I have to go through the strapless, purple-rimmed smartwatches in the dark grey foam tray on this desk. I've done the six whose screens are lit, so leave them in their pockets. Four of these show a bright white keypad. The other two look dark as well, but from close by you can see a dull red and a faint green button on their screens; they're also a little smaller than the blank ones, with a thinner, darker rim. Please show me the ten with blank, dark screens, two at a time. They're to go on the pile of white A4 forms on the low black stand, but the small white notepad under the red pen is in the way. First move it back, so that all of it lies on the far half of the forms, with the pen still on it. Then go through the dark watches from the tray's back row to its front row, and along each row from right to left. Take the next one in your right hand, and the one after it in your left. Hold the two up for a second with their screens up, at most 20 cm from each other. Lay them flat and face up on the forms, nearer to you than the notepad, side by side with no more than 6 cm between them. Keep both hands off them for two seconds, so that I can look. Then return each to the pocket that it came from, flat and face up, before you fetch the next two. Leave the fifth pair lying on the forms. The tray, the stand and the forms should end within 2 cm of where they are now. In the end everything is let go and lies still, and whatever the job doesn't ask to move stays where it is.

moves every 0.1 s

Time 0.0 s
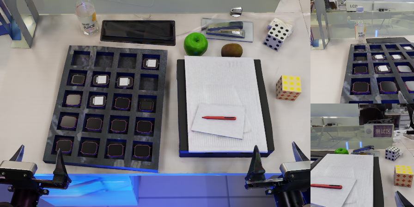C564 R567683312490502599599505510088 L428689312508508599600503492088

R497502502496501499476
R493503503492501499476
R490503505487503498487
R488504507483505498500
R487506508480506498500
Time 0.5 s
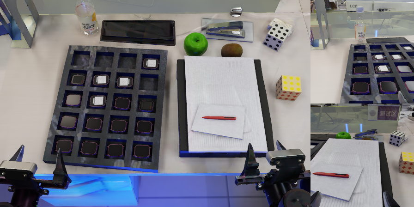C564 R561686314491523597600503509064 L428689312508508599600503492088

R487507508480507498500
R487508508480507499500
R487508508480507499500
R486508508479507500500
R485509507479506500500
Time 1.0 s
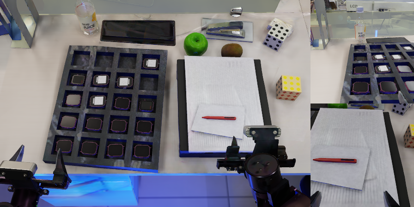C564 R553690319500555584600501500064 L428689312508508599600503492088

R486509506479506501500
R485509506479506501500
R484510506478506501500
R484510505478505501500
R486509504480505502500
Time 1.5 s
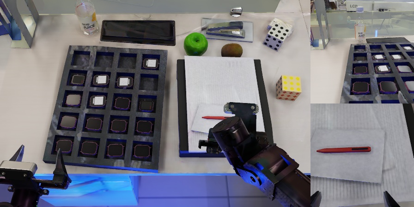C564 R544694323505580560600500491064 L428689312508508599600503492088

R489508502482505502500
R491507501485504501500
R493505501488503501500
R495503500490503501500
R496502500491503501500
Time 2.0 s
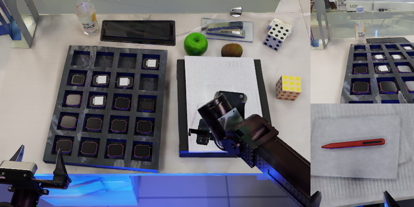C564 R539696325506590542599500486064 L428689312508508599600503492088

R496503500492502500500
R496503501492502500500
R498502500494502500500
R500501499496502500500
R501500499497501500500
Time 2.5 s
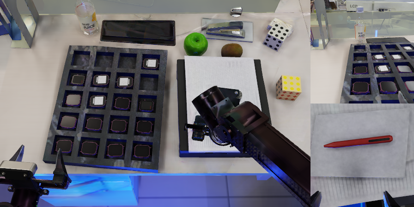C564 R537698326506594534599499484064 L428689312508508599600503492088

hold
R502499498
R502499498
R502499498
hold
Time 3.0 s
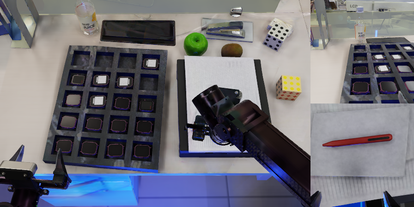C564 R538698326507594533599499484064 L428689312508508599600503492088

hold
hold
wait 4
R500502500496501501500
R500505500492501501500
R501512498485500502500
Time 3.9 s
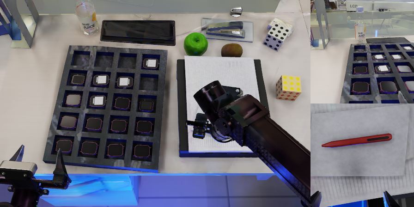C564 R538698326505596527598500482064 L428689312508508599600503492088

R503517496480499503500
R503519495481499503500
R501517494485498502500
R500514495488498501500
R500511497490499501500
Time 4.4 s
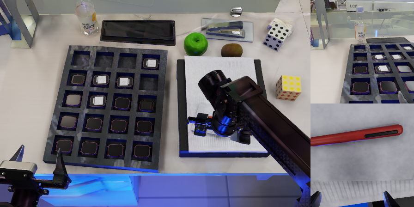C564 R539705325501600503598499482064 L428689312508508599600503492088

R501508497494499501500
R500508497497499500500
R500509498
R500510498
R500510499498499500500
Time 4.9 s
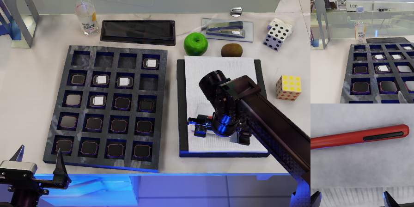C564 R539708325501600500598499482064 L428689312508508599600503492088

R500508499
R500506499
R500504498
R500503498
R500503498
R500503498
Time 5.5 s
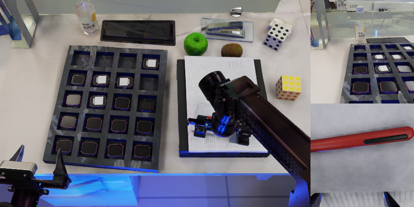C564 R539709325501600499598499482064 L428689312508508599600503492088

R500503498
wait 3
R500503500
R500505500
R500505500
R500504500
R500504500
R500504500
R500504500
R500504500
R500504500
R500504500
R500504500
R500504500
R500504500
R500504500
R500504500
R500504500
R500504500
R500504500
R500504500
R500504500
R500504500
R500504500
R500504500
R500504500
R500504500
R500504500
R500504500
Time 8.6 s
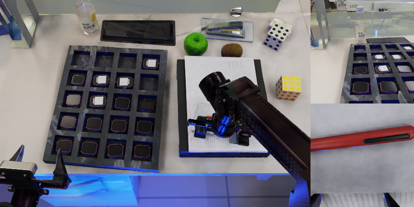C564 R539710325500600499598500482064 L428689312508508599600503492088

R501501502 L500502502498503500463
R501498503 L500503504495506501463
R501498507 L503502506492513502477
R502499511500499500500 L505500508491517503495
R504499515501498500500 L506501509491520504500
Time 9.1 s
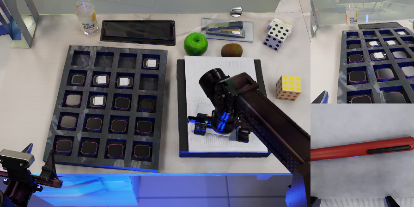C564 R539709327500600497599500484064 L427693315521524595598502478051

R505499518501496499500 L506502509491520505500
R506499525501495499500 L506502509492520506500
R507499528501494499500 L505504509491520507500
R507499529501494499500 L504507508490520507500
R507499530502494499500 L504507508490520508500
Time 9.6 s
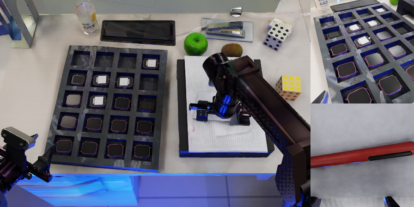C564 R540709338500600497600500492064 L428696320543543579587503451051

R507499531502494499500 L505508507490520508500
R507499531502494499500 L505508506491519509500
R506500530501494499500 L505509506491519509500
R505500530501495499500 L504509506491519509500
R504500527501497499500 L503510506491519510500
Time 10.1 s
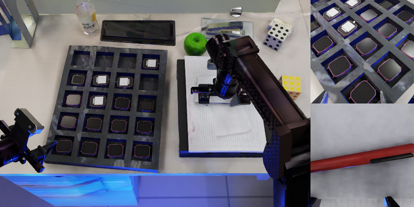C564 R542709352500600497600500500064 L428700325555561556569505428051

R504500524 L503510505491519511500
R503500519 L503510505492518511500
R503500515 L503510504492518511500
R503501509 L503510505493518512500
R503501505 L503509505494518512500
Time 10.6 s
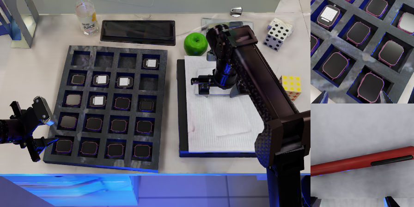C564 R542709358500600497600500501064 L429705330554578532544506410051

R502494504503500500500 L502509505494518513500
R502487503504500501500 L502509504494518513500
R494480503507495501487 L502508504495517512500
R485475501509490501487 L502508503496515511500
R474481501510484500493 L501507502497513510500
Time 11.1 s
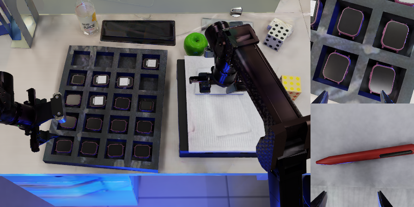C564 R539704358499600504600501509052 L429709334543589514518507402051

R468490501509481500500 L501506501498512509500
R467495502509480500500 L501504501498510507500
R469495503509479501500 L501503501498509506500
R469494504509479501500 L501503501498508506500
R468494504509479502500 L501503500499508506500
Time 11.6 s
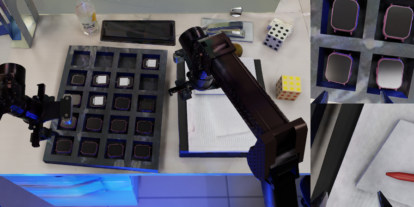C564 R523704358494599514591499541051 L429712336533594508502508400051

R467495503509479502500 L502503500499508505500
R466495503509479503500 L501503500499507505500
R466494504509479504500 L501502498499504503500
R466494503508479505500 L501500497
R466497503508479505500 L501499497
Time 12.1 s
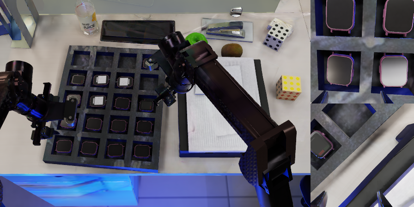C564 R508704359484596522573497569051 L429713337528596506494508400051

R465501503507479505500 L501499497
R464505503506478505500 L501499497
R464507502506478506500 L501499497
R464506503506478507500 L501499497
R463506503506478507500 L501499498
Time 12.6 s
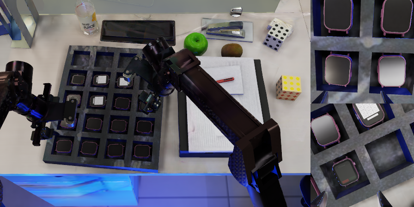C564 R492709359469593521546495589051 L429713336528596505494507400051

R464507503506478507500
R467505502505480507500
R476501502504486506500
R480500501503489506500
R481499502502490506500
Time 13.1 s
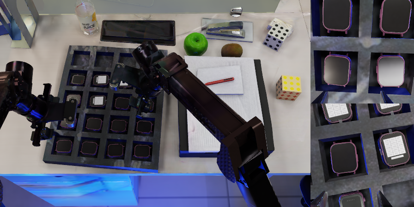C564 R481713359458589516523494597051 L429713336528596505494507400051

R482499502502490505500
R485499500502491504500
R488499498501493504500
R490497499501495503500
R491496500501496503500
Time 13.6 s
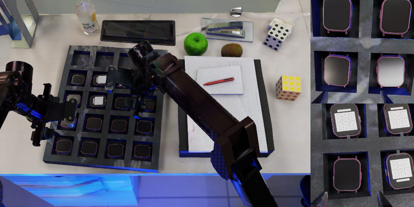C564 R476715360453587512513493599051 L430713336528596505494507400051

R491497500501495503500
R490498499500494504500
R490498499500495503500
R493497498500497502500
R496496498
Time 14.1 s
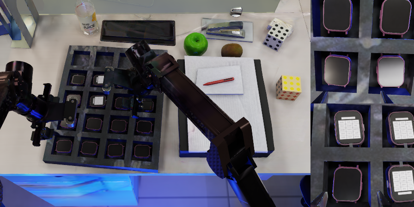C564 R473716360451586510507493599051 L430713336528596505494507400051

R497495499
R498495499
R498495499
R498496500
R498496500
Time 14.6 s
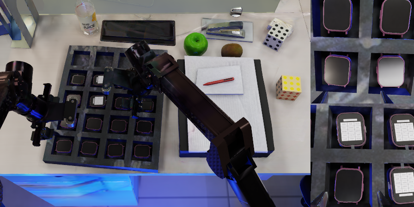C564 R473716359450586509507493600051 L430713336528596505494507400051

R499496500
hold
hold
R497502500500501500492
R493505500499503500492
R493511500499503500500
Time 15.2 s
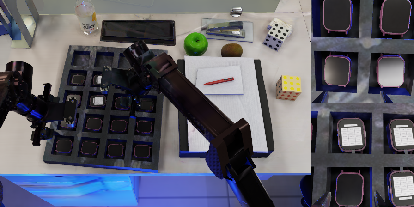C564 R471715359449585510508493599044 L430713336528596505494507400051

R496518500498503499500
R500520502498502498500
R501519503498502497500
R501514503
R503509502
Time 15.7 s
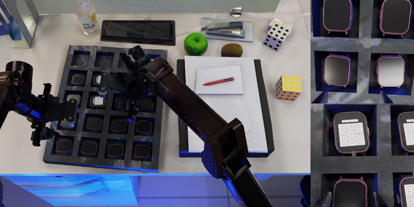C564 R470721359450586508509496600044 L430713336528596505494507400051

R502506501500501499495
R502507501500501499495
R501507502500501499500
R502509502499501498500
R501507502
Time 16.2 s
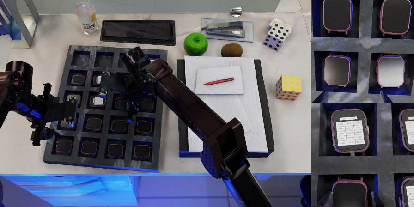C564 R470723359451587508509496600039 L430713336528596505494507400051

R502508500
R503505500499501499490
R502504501500501499490
R502504501500501499492
R502504501500501499492
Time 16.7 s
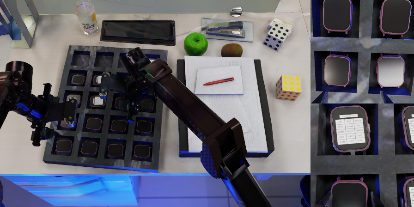C564 R470724359451587507509497600038 L430713336528596505494507400051

R502504501500501499492
R502496501 L501500507
R502489500501501500490 L502501514
R503477498503502502490 L504504525499500500500
R503465498505502504490 L505507531
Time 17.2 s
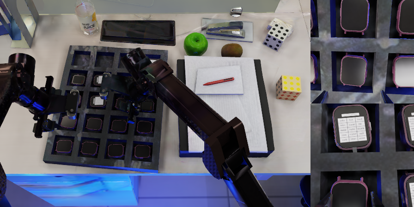C564 R471721358451587509510496599038 L431713344528596505493508401051

R513465494504510502490 L504507529
R522474491502517501490 L503506524
R524485491500521501490 L503505521
R521489493500519501490 L503504518
R515491495501515501490 L502504513
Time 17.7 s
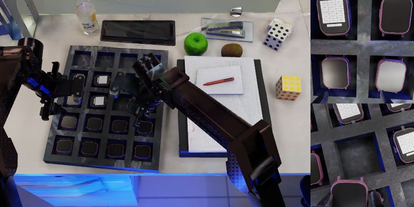C564 R482714352457588520535495594038 L432714355528596505493508401051

R511492496501512501490 L502504511
R509493496501510502490 L501504510
R508493497501509502490 L501504509
R506492499501507502490 L501504507
R505493499501506501490 L501503506
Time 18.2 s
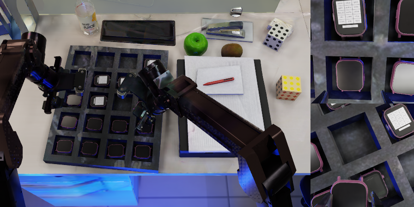C564 R487713350460588526547496588038 L433715360528596505493507401051

R505494499501506501490 L501503506
R503494499501504501490 L501503504
R503493499501504501490 L501503502
R504493499501504501490 L500503502
R502494500502503501490 L500503502
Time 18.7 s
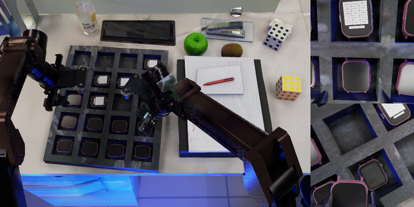C564 R490712348463588528554496584038 L433715362528596505493507401051

R499495502 L500503500
R498495502 L500503500
R498495502 L500503500
R498495502 L500503500
R498494502 L500502500
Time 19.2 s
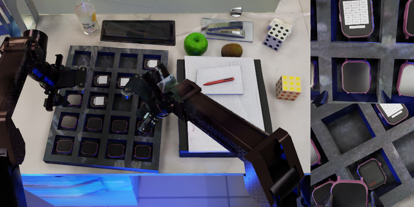C564 R490712348463588529555496584038 L433716362528596504493506400051

R498495501
R499497501
R499498501
hold
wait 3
L502504500499500500492
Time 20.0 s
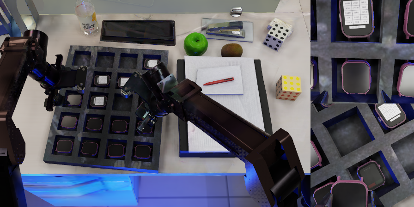C564 R489711349462587530555495584038 L433716362528596504493506400049

L505508501498500500492
L505513501497500500500
L504516500496500500500
L501514500497500500500
L500512500497500500500
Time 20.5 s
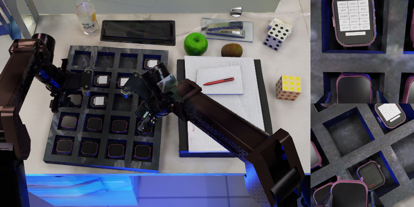C564 R489711349462587530555495584038 L435722362529596499493501400044

L500507500
L499505499
L499503500500500500495
L500503500500500500495
L500506500499500500500
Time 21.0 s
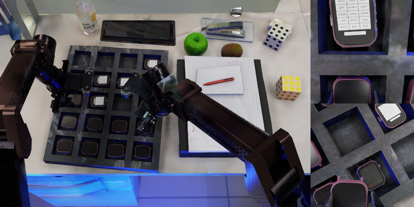C564 R490711349462588530555495584038 L435724362529596498493500400039

L499510501498500500500
L499508501
L500503500
L500502500500500500491
L499502501500500500491
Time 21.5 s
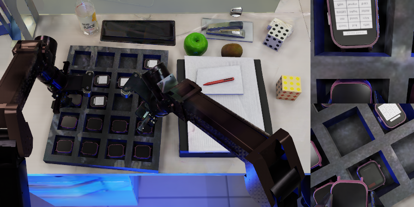C564 R490711349462588530555495584038 L435726362529596496493498400038

L499502500500500500492
L500502500500500500492
L500502500500500500492
R505497498500503500490 L500495500502500500490
R511493495500506500490 L500488500503500500490
R521487491500511500490 L501475499505499500490
R527483489500515500490 L502462498507498500490
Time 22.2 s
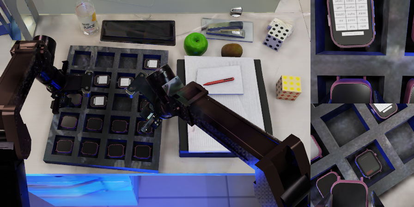C564 R494707346465587533562495579038 L435722361529596499494501400038

R531482489500518500490 L512459495506491501490
R532483488499519500490 L520466490503485500490
R533485487499519500490 L526475487500480500490
R533486487499519500490 L525478487500477501490
R534486487499519500490 L525480487500476501490
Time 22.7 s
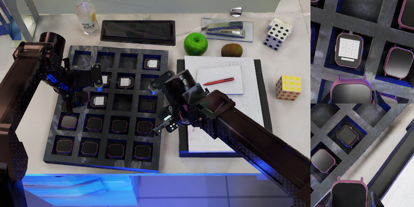C564 R509697340475587542581495558038 L446710356527596508519503402038

R534487487499519500490 L525480488500476500490
R535487486499519499490 L525480488500475500490
R535488486499519499490 L524480488501475500490
R535488487499519499490 L524480488501475500490
R534489487499519499490 L525480488501475500490
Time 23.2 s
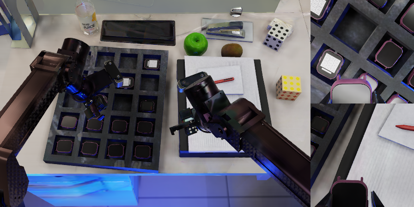C564 R524689334488587548594495533038 L459702349522596516552502415038

R530491488499517499490 L525480488501475500490
R526493490499515499490 L524480488501475500490
R521495492499512499490 L523480488501475500490
R519496493499510499490 L523480487500475500490
R516497494499508499490 L524479487501475500490
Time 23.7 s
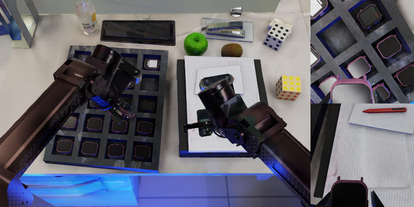C564 R534684330496587549599496515038 L473696342515596521579501439038

R514498495499508498490 L523479486501475500490
R512499496499507498490 L522479486501475500490
R511499497500506498490 L522480487501475500490
R510497498500505499490 L521483487501475500490
R509498498500505499490 L519485488501477501490
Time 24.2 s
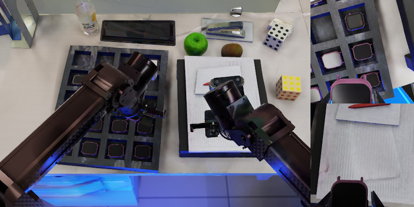C564 R538682328501587549600495507038 L486688335508596525595500469038

R508499499500504499490 L512488492501483501490
R506500500500503499490 L508490494501486501490
R506500500500503499490 L506490496501487501490
R505500499500503499490 L506490496502488501490
R505500500500503498490 L504491496502491501490
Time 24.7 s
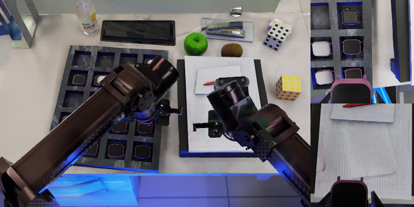C564 R540681327502587549600495503038 L492684332504597526599499488038

R504500500 L502493498502492502490
R504501500 L502493499502493502490
R503502501 L502493498502494502490
R502502501 L502493498502494501490
R502501501 L501493499502494501490
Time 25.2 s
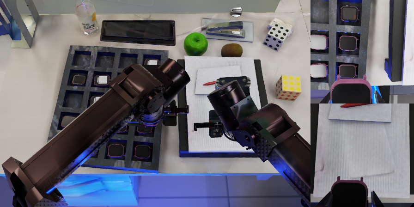C564 R541681327503587549600495502038 L495683330501597526600499497038

R502501501 L499494501502496501490
R502502501 L497495501502498502490
R501502501 L496496502502499502490
L496496502502499502490
L496496502503499502490
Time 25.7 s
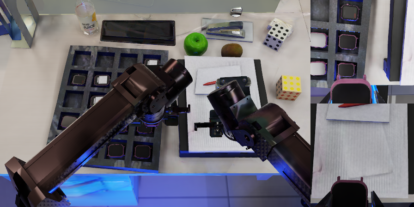C564 R541681327505587549600494502038 L495682330500597526600500500038

L496496502503499501490
L498496502
L499496501
L499497501
L500498501
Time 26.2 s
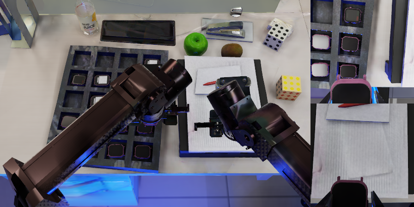C564 R541681327505587549600494502038 L495682330499596528600501500038

hold
hold
hold
hold
hold
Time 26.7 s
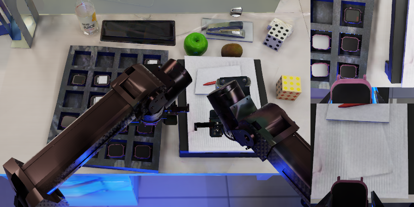C564 R541681327505587549600494502038 L495682330499596528600501500038

hold
hold
hold
hold
hold
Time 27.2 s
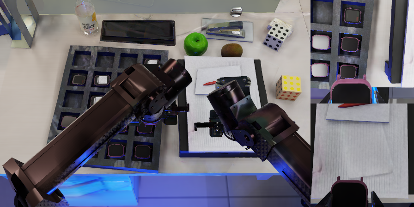C564 R541681327505587549600494502038 L495681330499596528600501500038

hold
hold
R500505500
R500511500
R500521501
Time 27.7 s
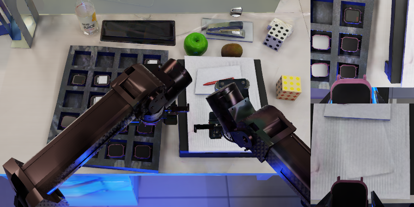C564 R541685327505588548600493502038 L495681330499596528600501500038

R499527503
R498530504
R498530505
R498529504
R497527503
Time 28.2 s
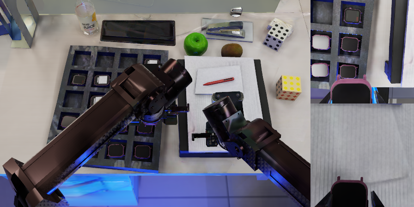C564 R542700327506588548600493501038 L495681330499596528600501500038

R497520503
R498515502
R498510502
R499509501
R499506501501500501514
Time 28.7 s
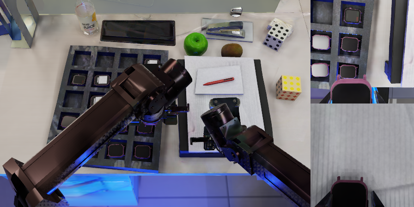C564 R541707328505587549600494501040 L495681330499596528600501500038

R499504501
R499501501500499500507
hold
R499499499
R499498499
R499491499502499501500
